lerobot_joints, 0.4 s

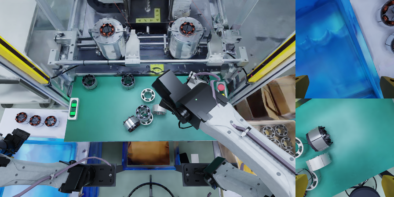R joints 39 75 63 -68 19 67, 220 -116 372, 32 -14 -94, -47 -88 -3, 86. L joints 72 111 52 -17 2 9, 108 560 170, 10 21 -97, 90 -44 0, 85. Camera 45 -3 944, 34 1 -94, -1 -100 -1
{"right_j1.pos": 39.4, "right_j2.pos": 75.2, "right_j3.pos": 62.6, "right_j4.pos": -68.2, "right_j5.pos": 19.0, "right_j6.pos": 66.9, "right_grip.pos": 91, "left_j1.pos": 72.5, "left_j2.pos": 111.1, "left_j3.pos": 51.6, "left_j4.pos": -17.4, "left_j5.pos": 2.4, "left_j6.pos": 8.6, "left_grip.pos": 91}

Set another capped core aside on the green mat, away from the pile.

{"right_j1.pos": 46.9, "right_j2.pos": 83.7, "right_j3.pos": 68.9, "right_j4.pos": -70.7, "right_j5.pos": 21.2, "right_j6.pos": 79.4, "right_grip.pos": 92, "left_j1.pos": 71.9, "left_j2.pos": 94.1, "left_j3.pos": 44.9, "left_j4.pos": -24.4, "left_j5.pos": 6.8, "left_j6.pos": 18.5, "left_grip.pos": 92}
